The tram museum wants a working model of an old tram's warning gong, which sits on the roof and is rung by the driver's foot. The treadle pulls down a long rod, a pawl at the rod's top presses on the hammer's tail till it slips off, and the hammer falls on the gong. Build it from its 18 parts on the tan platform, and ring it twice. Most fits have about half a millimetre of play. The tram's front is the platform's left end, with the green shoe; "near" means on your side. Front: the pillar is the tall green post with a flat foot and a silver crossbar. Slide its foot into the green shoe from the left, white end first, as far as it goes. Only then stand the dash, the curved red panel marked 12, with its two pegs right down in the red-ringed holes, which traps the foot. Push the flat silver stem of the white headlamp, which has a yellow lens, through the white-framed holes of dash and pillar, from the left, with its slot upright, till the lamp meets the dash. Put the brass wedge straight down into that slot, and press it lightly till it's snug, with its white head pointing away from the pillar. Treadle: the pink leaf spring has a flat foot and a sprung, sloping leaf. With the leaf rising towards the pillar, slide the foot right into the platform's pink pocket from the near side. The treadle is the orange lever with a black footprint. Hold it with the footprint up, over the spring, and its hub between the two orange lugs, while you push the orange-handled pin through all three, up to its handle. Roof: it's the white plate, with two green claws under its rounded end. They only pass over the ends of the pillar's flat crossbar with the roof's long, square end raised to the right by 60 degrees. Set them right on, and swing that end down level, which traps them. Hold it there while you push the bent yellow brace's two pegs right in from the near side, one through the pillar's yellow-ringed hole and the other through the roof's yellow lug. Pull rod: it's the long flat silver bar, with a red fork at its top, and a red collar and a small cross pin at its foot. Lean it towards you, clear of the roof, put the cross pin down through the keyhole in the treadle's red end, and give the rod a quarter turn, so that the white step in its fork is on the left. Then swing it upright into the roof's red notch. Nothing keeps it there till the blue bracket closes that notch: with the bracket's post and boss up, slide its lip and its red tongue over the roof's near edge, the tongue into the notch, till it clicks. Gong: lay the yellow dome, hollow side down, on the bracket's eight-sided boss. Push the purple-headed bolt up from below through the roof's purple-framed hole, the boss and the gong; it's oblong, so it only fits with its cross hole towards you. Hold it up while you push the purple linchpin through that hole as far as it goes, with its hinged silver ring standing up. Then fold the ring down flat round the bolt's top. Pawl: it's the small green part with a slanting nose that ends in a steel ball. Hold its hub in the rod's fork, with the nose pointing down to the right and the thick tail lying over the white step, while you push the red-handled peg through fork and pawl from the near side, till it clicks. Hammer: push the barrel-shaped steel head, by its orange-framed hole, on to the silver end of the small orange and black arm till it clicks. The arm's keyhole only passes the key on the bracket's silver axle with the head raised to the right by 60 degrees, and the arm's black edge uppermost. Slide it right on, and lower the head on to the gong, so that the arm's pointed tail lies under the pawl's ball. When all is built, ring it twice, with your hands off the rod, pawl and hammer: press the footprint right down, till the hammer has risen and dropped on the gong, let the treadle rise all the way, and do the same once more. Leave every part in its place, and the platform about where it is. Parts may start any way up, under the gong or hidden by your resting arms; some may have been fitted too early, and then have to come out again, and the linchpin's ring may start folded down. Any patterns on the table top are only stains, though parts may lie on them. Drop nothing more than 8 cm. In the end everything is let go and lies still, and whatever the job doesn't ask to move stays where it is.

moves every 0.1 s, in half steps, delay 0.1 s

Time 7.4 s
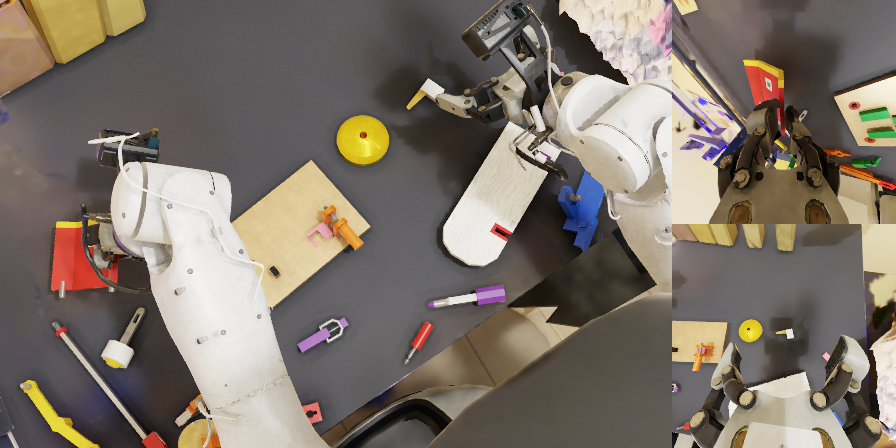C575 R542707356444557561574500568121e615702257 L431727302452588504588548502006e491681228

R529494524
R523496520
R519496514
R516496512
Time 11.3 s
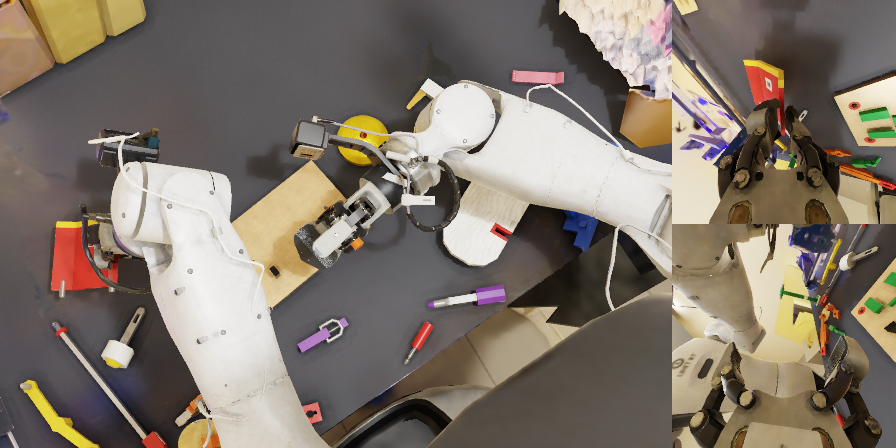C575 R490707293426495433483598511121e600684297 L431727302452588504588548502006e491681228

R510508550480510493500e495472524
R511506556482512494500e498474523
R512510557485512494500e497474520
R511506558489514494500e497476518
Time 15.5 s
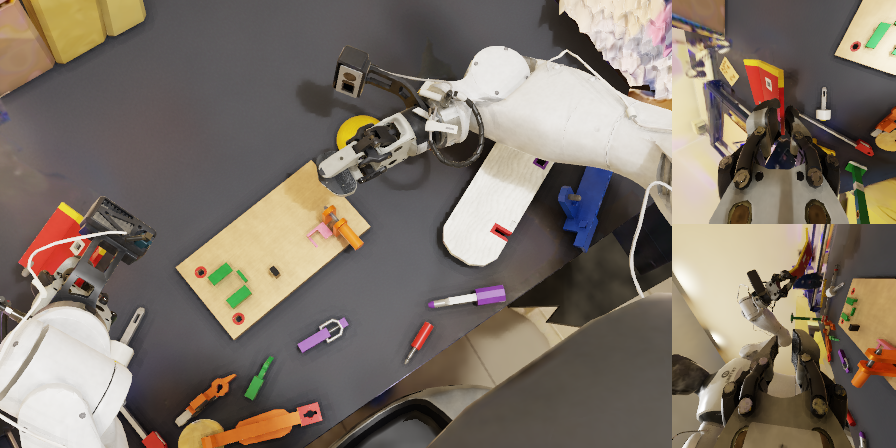C575 R495708319413488451490599493018e599673305 L428708288476583550571550450006e452690187

L530482493487536510495
L531480496488536509495
L537482498488536509495e441442499
L538480499488534509495e445440506
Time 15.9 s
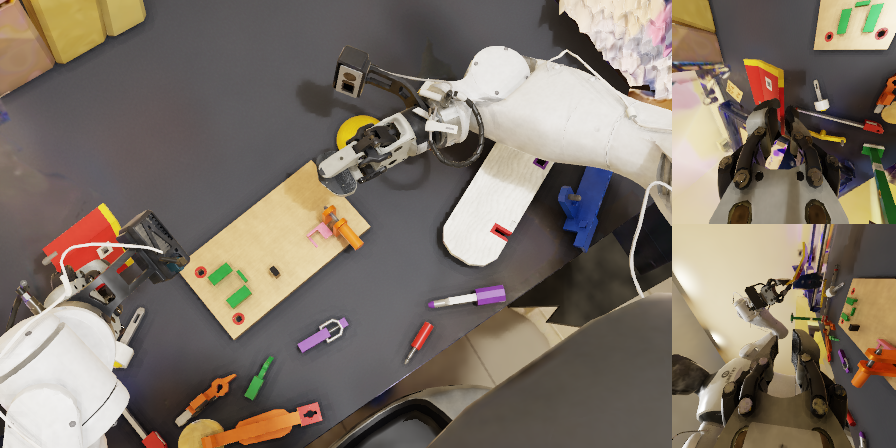C575 R495708319413488451490599493018e599673305 L436705287485586548553548430006e439680185

L544482501487534510495
L546482505488536509495
L554482508488536509495
L556482509488534509495e467436538
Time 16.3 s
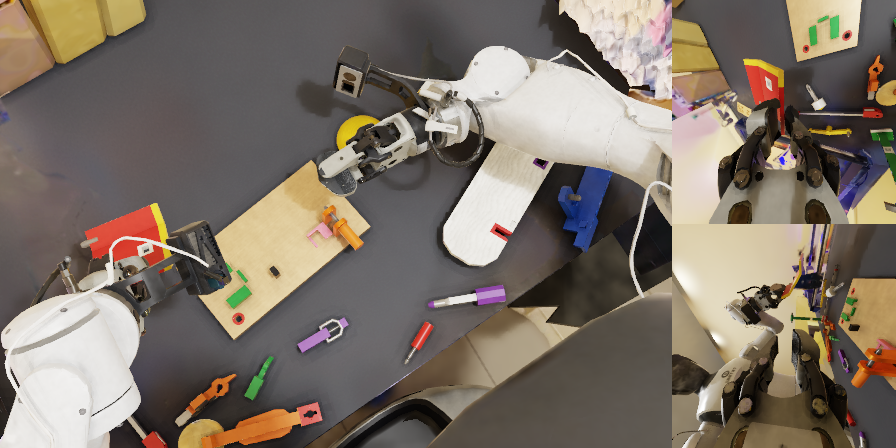C575 R495708319413488451490599493018e599673305 L447701288493590543530543415006e431670189

L560482513488532509495
L559484514490530510495
L546488515494522505495
L546490515494520505495e489444542
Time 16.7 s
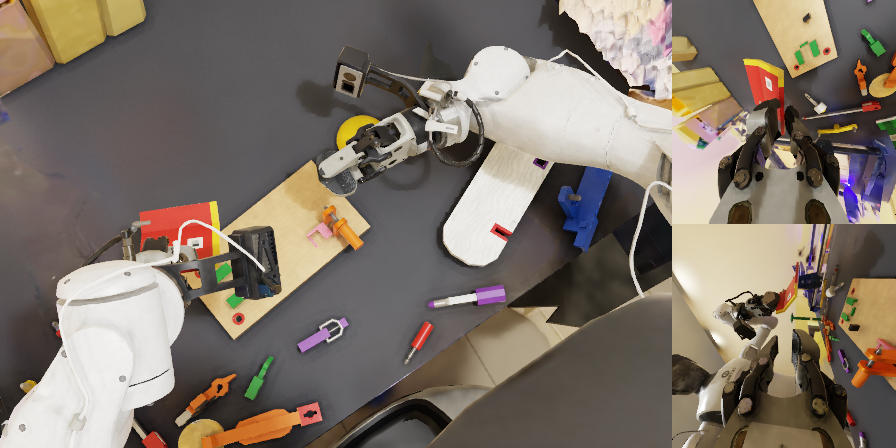C575 R495708319413488451490599493018e599673305 L459698290497592538510538408006e428659198

L555488516491524506495e490428553
L552488517492524507495
L550488517492522507495
L555490516491522506495
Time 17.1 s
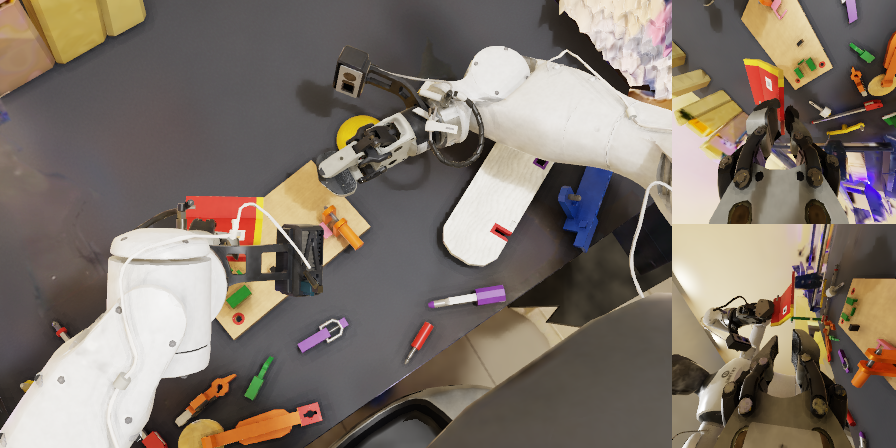C575 R495708319413488451490599493018e599673305 L471697293501594533494533406006e427647207

L550488517492522507495e510412550
L523492510496512505495e506432529
L513492510498508506495
L518494509496510505495
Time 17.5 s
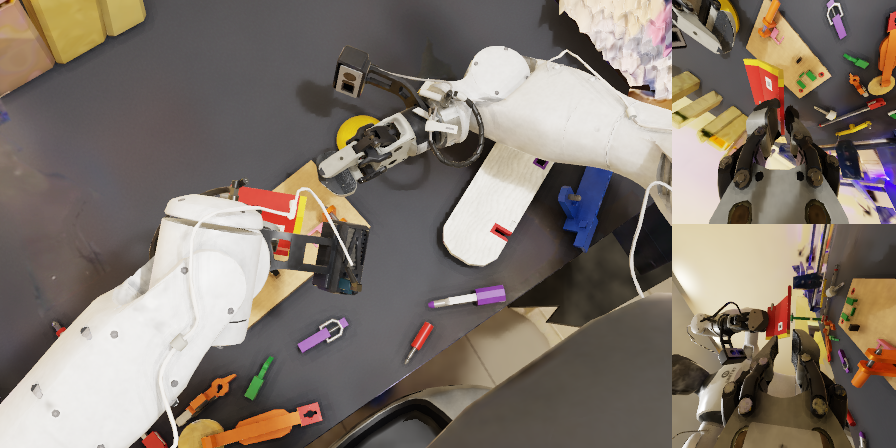C575 R495708319413488451490599493018e599673305 L478695295502596530482529406006e429635215

L526496509496512502495e514452525
L517496508498508503495
L510496507499506504495
L512496504498506503495
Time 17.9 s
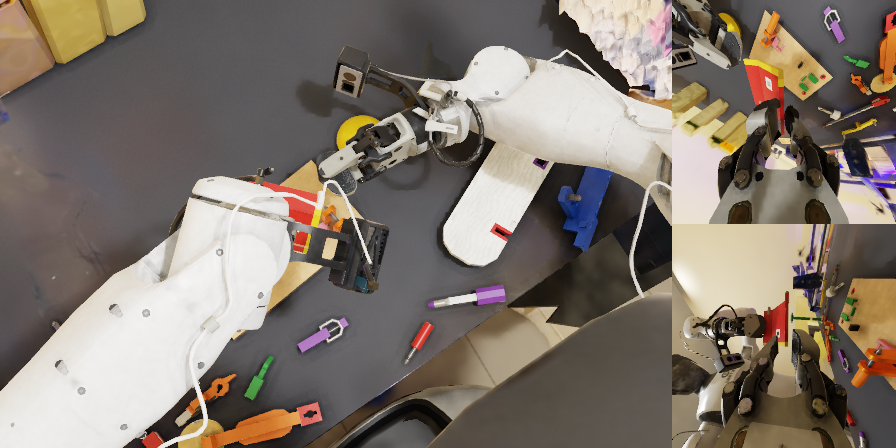C575 R495708319413488451490599493018e599673305 L483694296503596528476527407006e431629219

L509498504
L509498504499504502495
L511498506497506500495e512466511
L505498504e511460508
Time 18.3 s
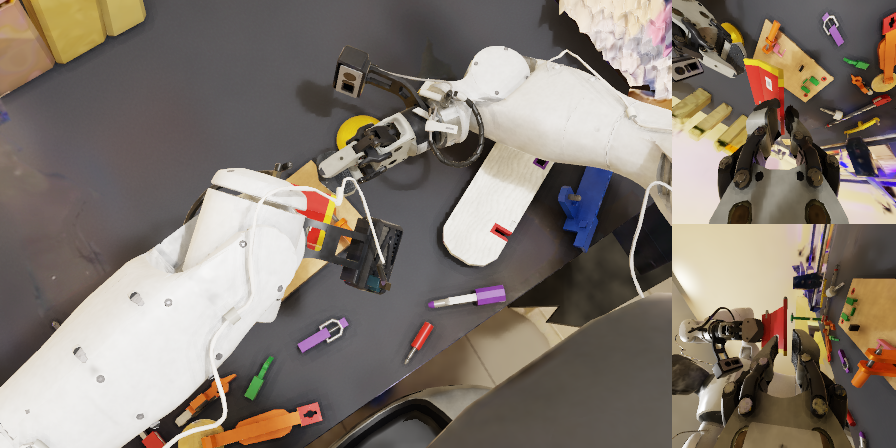C575 R495708319413488451490599493018e599673305 L487694297504597526471526408006e433624221

L496498505
L493500502
hold
hold
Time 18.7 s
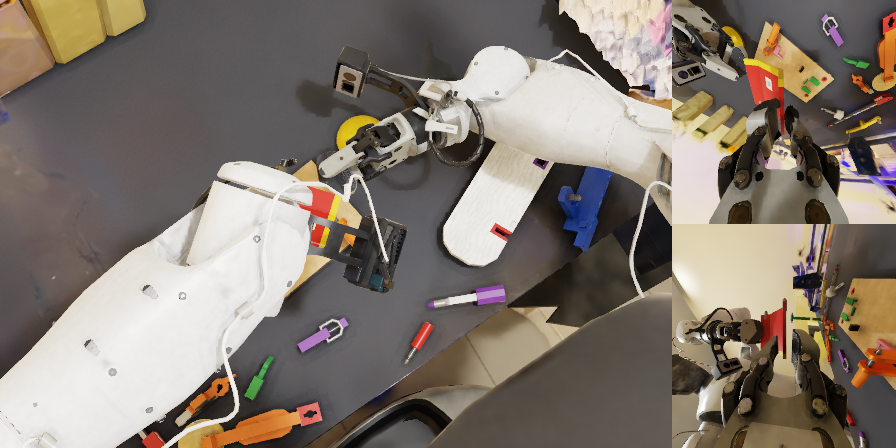C575 R495708319413488451490599493018e598673305 L486693297503597526471525408006e434621222

hold
R484498488
R470496480498500499500
R471496478
R478496483
R482498487
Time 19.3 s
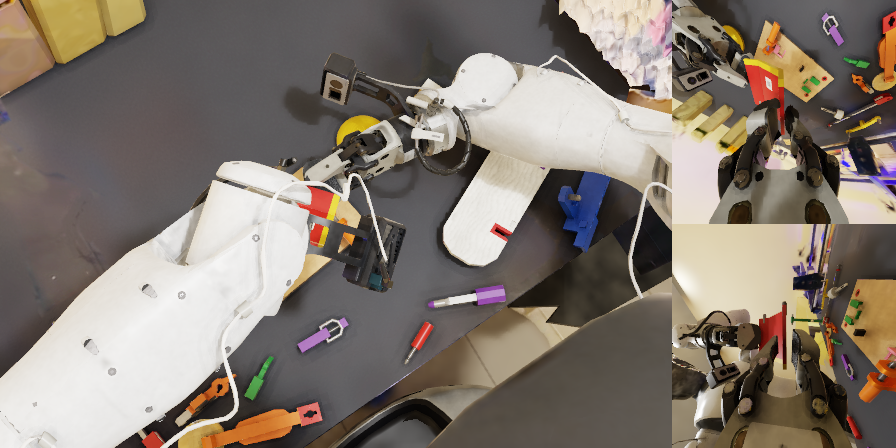C575 R490707316413488452490599493018e597674306 L486693297503597526471525408006e434621222

R482498487
R486498489
R490498493
R490498493
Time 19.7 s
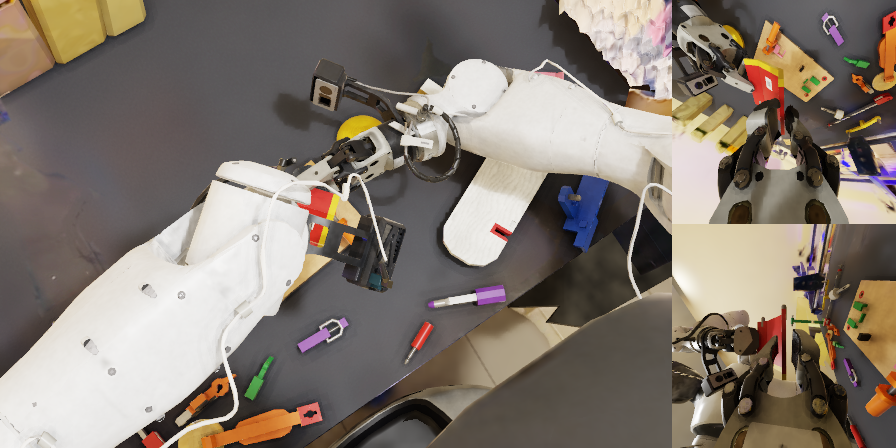C575 R488707314413488452490599493018e597674306 L486693297503597526471525408006e434621222

R488500493
R486498492
R489498494
R495500496498500499482
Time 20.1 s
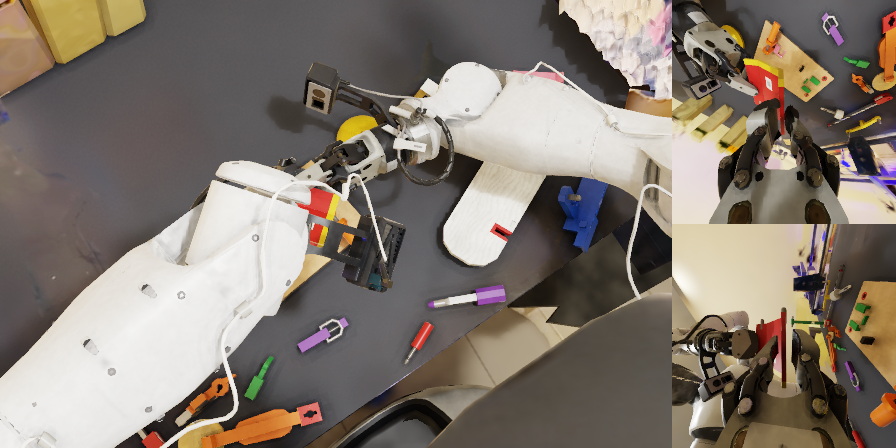C575 R486706313413488452490599493018e596674306 L486693297503597526471525408006e434621222

R497500498498500499482
R498500499500500500493
R500502500500500500495
R500502500500500500495
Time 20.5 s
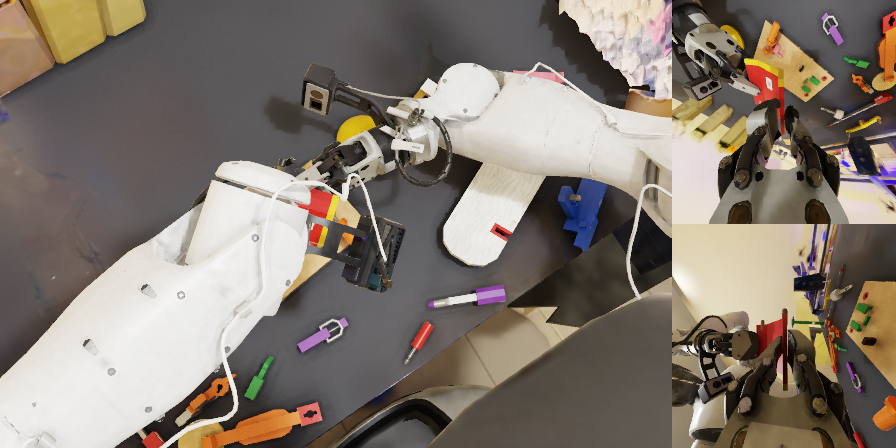C575 R485706312413487452490599492006e596674306 L486693297503597526471525408006e434621222

R500500500500500500495
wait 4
L500500500500500500515
L500500500500500500515
L500500500500500500512
hold
hold
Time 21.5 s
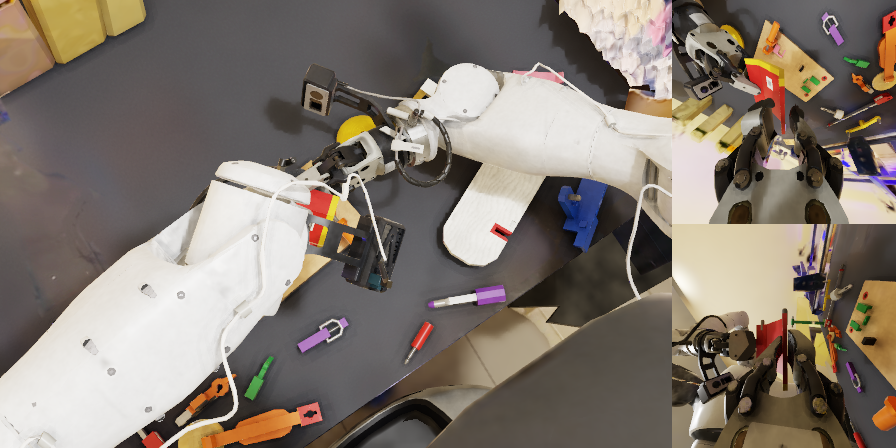C575 R485706312413488451490599492006e596674306 L486693297503597526471525408019e434620222

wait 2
L500472493
L499446484
L496432485
L496432485e505428476
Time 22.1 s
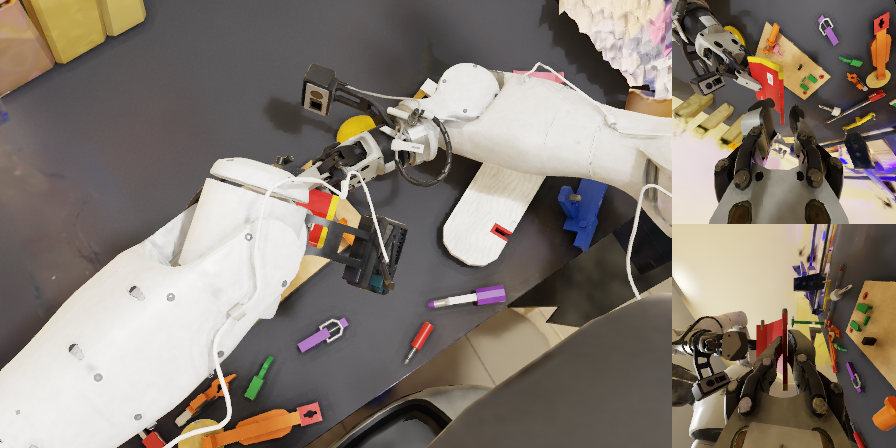C575 R485706312413488452490599492006e596674306 L486685295503597525471525408019e434615220

L496460492e506450485
L494488498
L498504496
L500504497
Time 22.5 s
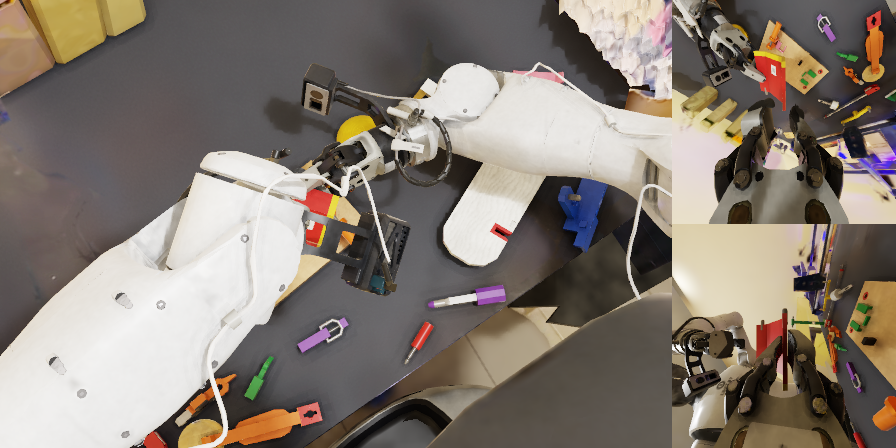C575 R485706312413487452490599492006e596674306 L486680294502597526471526408019e435608217

hold
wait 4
R511502506508502493495 L482504474497502500515
R520502510515502486495 L464510451496506502515
R528500513519502484495 L453510442495508504510
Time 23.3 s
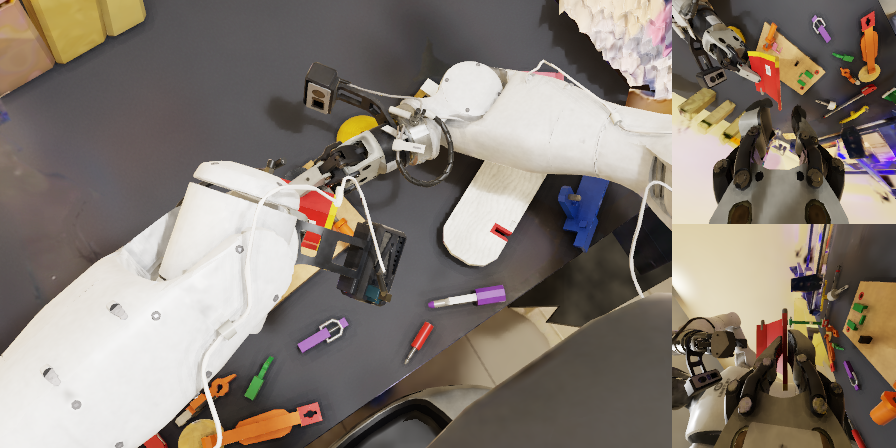C575 R487707313412494452495600498006e599671306 L483681289503597524469524408032e434605214

R518498506513502490495 L470504460496504502500e502452464
R520498507510502490495 L466504462496504505500
R524502508515502486495 L462506451495506504500
R528500513519504484495 L455510439493506502500
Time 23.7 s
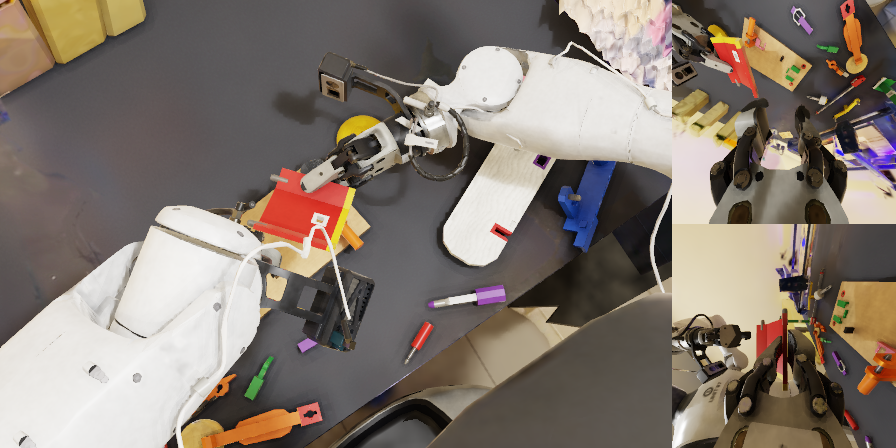C575 R491707315412507454504600508006e606666308 L476683280503598521464520409034e432598205

R518498506512502491495 L469504462
R518498506512500491495 L469506462496504502500
R524504508516502485495 L464508451496506502500e504470455
R528500513519504484495 L454510441495506504500
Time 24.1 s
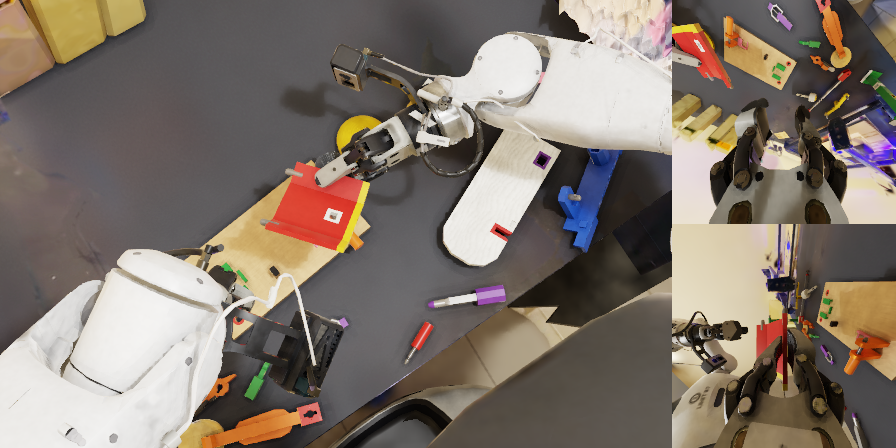C575 R495708317412518456512598517006e611661309 L470684272503598518461518410034e431594198

R518498506512502491495 L469504462496504502500
R518498506512502491495 L472506461494504501500e504482465
R523502510516502485495 L463508450495506504500e505478456
R528498513519504484495 L455508439495506504500
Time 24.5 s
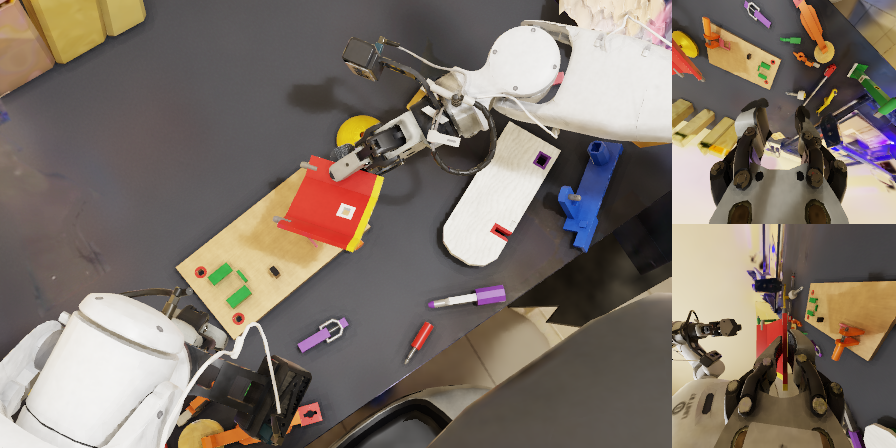C575 R500708319414533462523593529006e617656308 L462686261502599514456513411034e431591188

R517496508512502491495 L472504461
R518500506510502490495 L473506462497502500500e505488466
R523504510515502486495 L464508451494506501500e505488456
R528500513519502484495 L455508439493506502500
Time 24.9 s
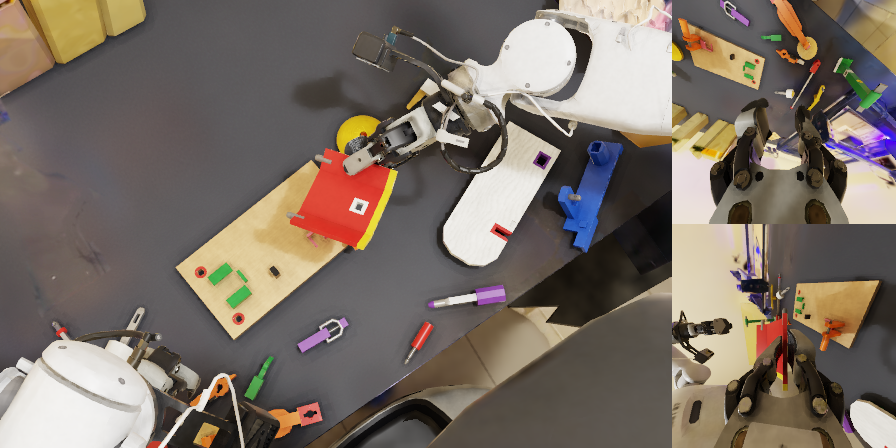C575 R504708321416544467531587538006e622652307 L455688252501599511452510413034e430590179

R517498508512502491495 L472504461
R517496508512502491495 L475506464497502500500
R526502509516502485495 L464508451495506504500e518482463
R528498513519504484495 L457510440493506502500e524474458
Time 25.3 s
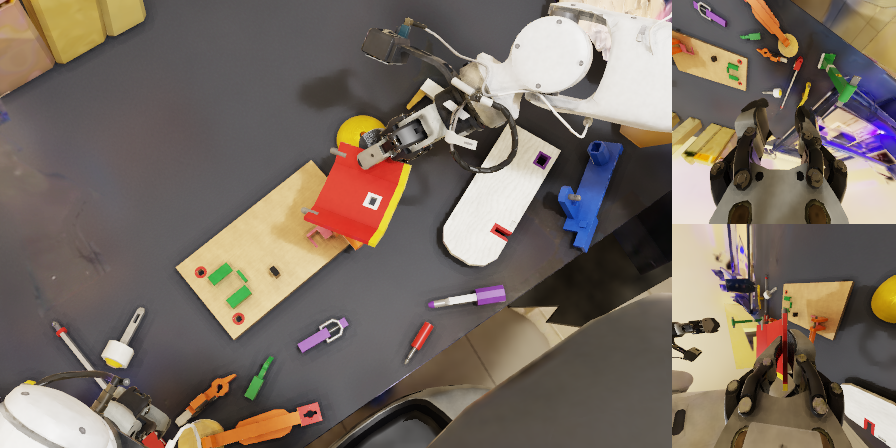C575 R509709324420555474540579546006e625649306 L449690243501600508449507414034e430590170

R515498506512502491495 L469504462496504502500
R516500505512502491495 L473506462497502500500
R524504511516502485495 L464510451496504502500e526474475
R528500513519502484495 L459512442494504501500e537462478
